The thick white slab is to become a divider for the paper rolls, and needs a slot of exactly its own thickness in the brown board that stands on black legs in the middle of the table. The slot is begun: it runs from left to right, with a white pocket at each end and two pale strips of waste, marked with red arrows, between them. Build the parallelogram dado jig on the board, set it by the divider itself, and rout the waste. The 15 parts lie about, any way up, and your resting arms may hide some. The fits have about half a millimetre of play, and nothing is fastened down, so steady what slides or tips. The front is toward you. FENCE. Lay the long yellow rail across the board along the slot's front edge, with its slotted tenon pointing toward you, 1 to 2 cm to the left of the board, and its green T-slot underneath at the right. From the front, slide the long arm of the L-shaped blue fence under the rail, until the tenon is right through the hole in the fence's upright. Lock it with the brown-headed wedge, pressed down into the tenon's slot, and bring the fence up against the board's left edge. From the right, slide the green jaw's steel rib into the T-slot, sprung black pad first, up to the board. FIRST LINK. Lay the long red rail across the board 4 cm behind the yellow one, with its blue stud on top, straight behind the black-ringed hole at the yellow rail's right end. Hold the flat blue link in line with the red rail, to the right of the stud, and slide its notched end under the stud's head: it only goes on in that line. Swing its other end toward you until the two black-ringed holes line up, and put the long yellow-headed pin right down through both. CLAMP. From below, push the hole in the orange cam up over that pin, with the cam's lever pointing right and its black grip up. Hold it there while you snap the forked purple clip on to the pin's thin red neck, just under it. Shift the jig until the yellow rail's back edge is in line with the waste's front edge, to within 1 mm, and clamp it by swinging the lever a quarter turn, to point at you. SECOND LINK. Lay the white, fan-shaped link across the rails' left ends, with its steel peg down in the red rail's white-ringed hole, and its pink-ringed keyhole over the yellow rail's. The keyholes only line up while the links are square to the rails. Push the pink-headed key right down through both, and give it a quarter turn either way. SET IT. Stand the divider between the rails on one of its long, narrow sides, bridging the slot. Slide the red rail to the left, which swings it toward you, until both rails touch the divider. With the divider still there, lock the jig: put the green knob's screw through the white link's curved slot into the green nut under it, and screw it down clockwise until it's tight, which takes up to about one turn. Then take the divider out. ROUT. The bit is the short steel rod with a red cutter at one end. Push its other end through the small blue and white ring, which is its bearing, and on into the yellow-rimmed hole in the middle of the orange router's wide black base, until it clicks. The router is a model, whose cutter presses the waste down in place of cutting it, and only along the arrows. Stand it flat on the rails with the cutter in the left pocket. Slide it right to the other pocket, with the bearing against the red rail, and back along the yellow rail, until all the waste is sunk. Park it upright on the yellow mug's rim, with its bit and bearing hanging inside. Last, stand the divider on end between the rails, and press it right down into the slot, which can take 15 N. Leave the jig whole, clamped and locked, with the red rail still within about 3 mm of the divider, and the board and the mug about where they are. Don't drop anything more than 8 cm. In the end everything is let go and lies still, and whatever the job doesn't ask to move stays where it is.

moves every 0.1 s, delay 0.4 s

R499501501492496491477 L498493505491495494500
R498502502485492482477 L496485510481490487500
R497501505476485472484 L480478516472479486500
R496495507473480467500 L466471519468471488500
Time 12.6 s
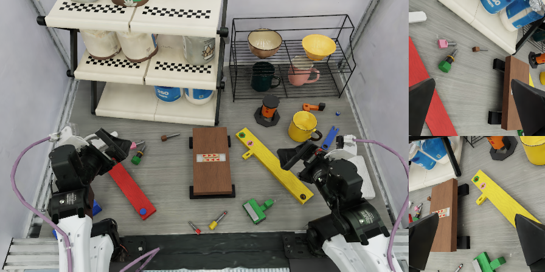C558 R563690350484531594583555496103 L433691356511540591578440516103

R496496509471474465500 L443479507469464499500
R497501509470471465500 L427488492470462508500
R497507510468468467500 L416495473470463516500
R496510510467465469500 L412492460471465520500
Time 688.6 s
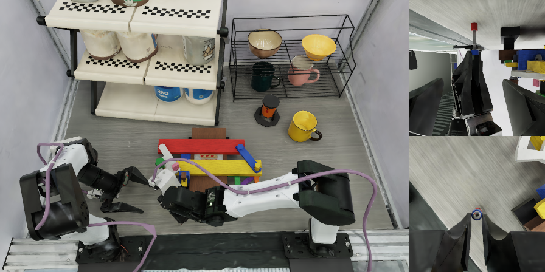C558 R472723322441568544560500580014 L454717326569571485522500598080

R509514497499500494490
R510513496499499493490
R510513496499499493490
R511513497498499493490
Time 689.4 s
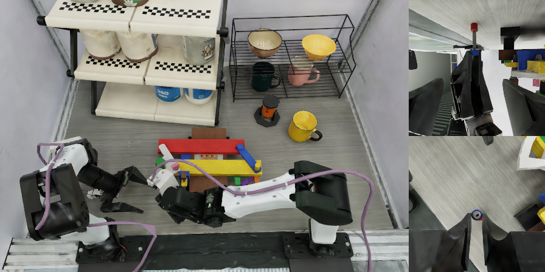C558 R470723323440565546561501579014 L454717326569571485522500598080

R510505497499499494490
R511503497499499494490
R511503497498499494490
R511502497498499495490
R511502497499499495490
R510502497499499495490
R510502498499499496490
R509502498499499496490
R509502498499499496490
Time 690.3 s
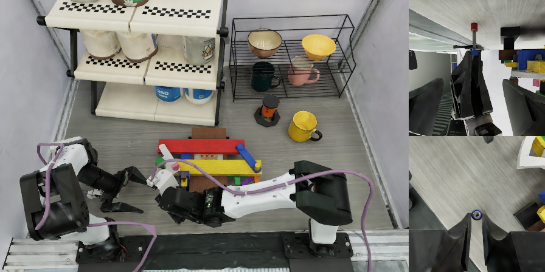C558 R470723323441566546561500579014 L454717326569571485522500598080

R508502498499499497490
R508502498499499497490
R508502498499499497490
R508502498499499497490
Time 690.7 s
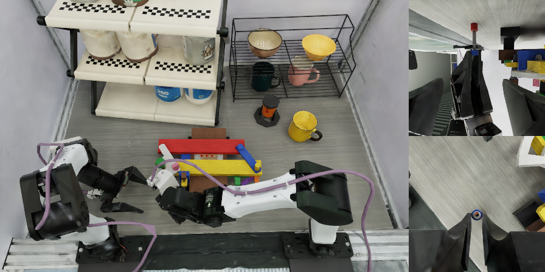C558 R471723323441567546561500579014 L454717326569571485522500598080

R508502498499499497490
R508502498499499497490
R508502498499499497490
R508502498499499497490
R508502498499499497490
R508502498499499497490
R508500498499499497490
R508499498499499497490
R508499498499499497490
R507498498499499497490
R506497498499499497490
R505497498
R505497498
R504497498
R504497498
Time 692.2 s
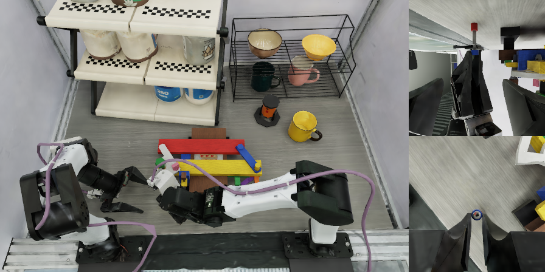C558 R472723323442568546561499579014 L454717326569571485522500598080

R503497498
R503497498
R503497498
R503497498
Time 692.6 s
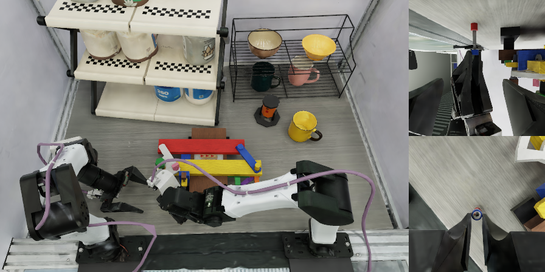C558 R472723322443569545561498579014 L454717326569571485522500598080

R503497499
R503497499
R503497498
R503497498
R502496499
R502496499
R502494499
R502492499
R501492499
R500492499
R498492500
R497492500
R496492500500500503490
R495492500500500503490
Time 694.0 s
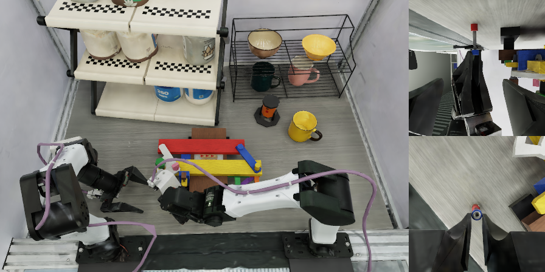C558 R474723322445570545561497579014 L454717326569571485522500598080

R494492500500500504490
R494492500500500504490
R494492501500500504490
R494492501500500504490
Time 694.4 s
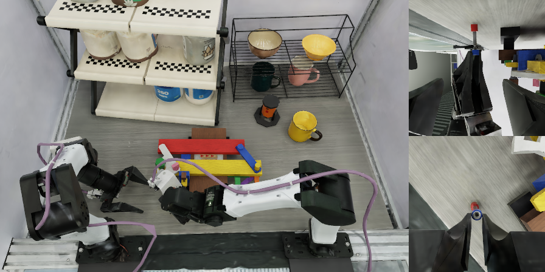C558 R475723322446571545561496579014 L454717326569571485522500598080

R494492501500500503490
R495492502500500503490
R495493502501500503490
R495493502501500503490
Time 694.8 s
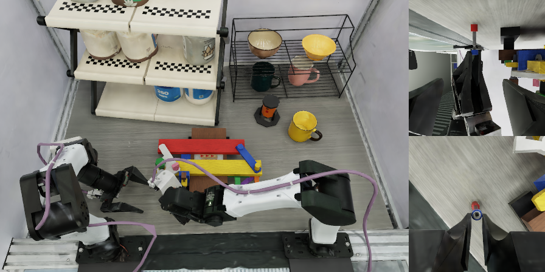C558 R475723322446571544560497580014 L454717326569571485522500598080

R495493502501501503490
R495493502501501503490
R495494503501501503490
R494495504501500503490
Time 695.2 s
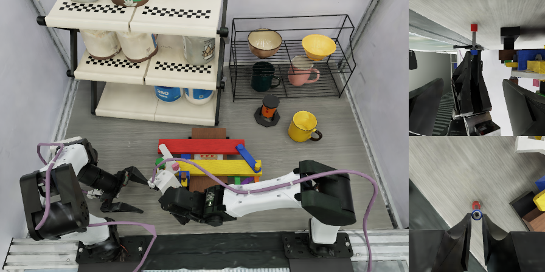C558 R474723321445572544560497580014 L454717326569571485522500598080

R494496504501500503490
R494496504501501503490
R495496503
R495497502
R496497503
R495496503
R496497503
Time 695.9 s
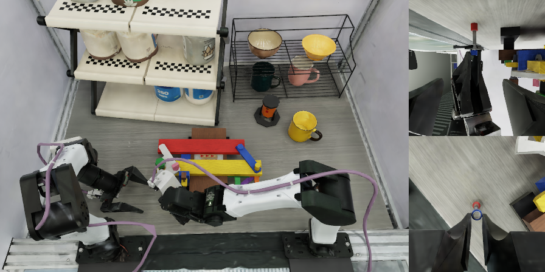C558 R474723321445571544560497580014 L454717326569571485522500598080

R497498503
R499499502
hold
hold
hold
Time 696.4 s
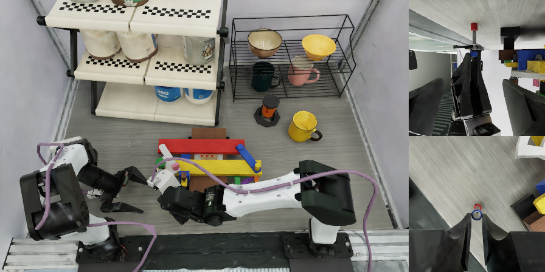C558 R473722322444570544560498580014 L454717326569571485522500598080

R501502501
R501503502
R501503502
R502504503501501499490
R502504502
R502504502
R502505502
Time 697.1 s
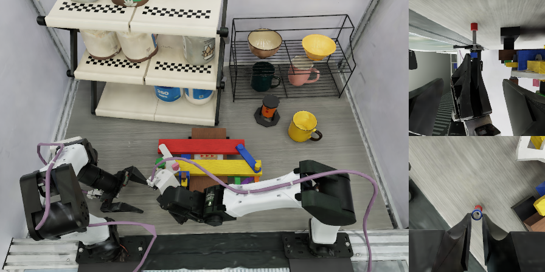C558 R473722322443570544560499580014 L454717326569571485522500598080

R502505501
R502504501
R502505501
R502505500
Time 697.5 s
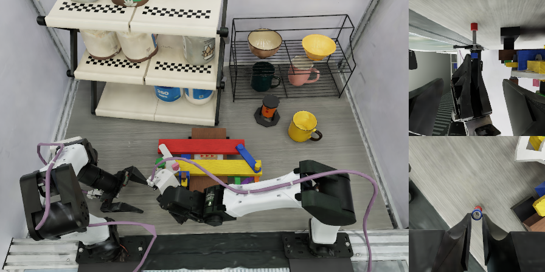C558 R473721322443569544561499580014 L454717326569571485522500598080

R502505500
R502505500
R502504500
R502503500
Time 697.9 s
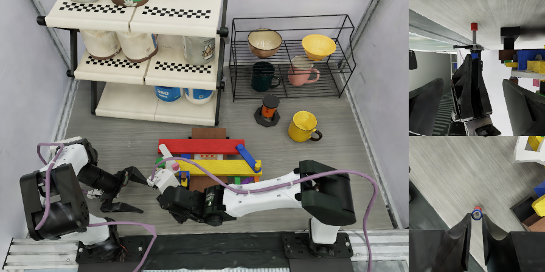C558 R472721322443569545561498579014 L454717326569571485522500598080

R502502500
R502502500
R502502500
R502502500
R502502500
R502502500
R502502500
R502501500
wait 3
